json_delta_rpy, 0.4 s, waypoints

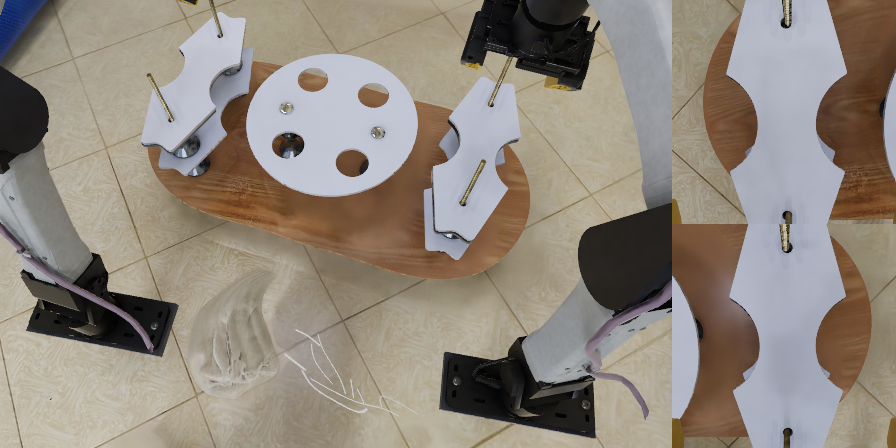R 337 -213 429, 29 -5 -96, -16 -99 0, 76. L 405 263 423, 32 -4 -95, -14 -99 0, 76. Camera -101 -75 875, 41 8 -91, 18 -98 -1

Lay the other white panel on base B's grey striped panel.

{"right": {"position": {"x": 0.0, "y": 0.2, "z": 0.0}}, "left": {"position": {"x": 4.1, "y": -0.5, "z": -4.4}, "rotation": {"roll": 0.5, "pitch": 0.6, "yaw": 0.0}}}
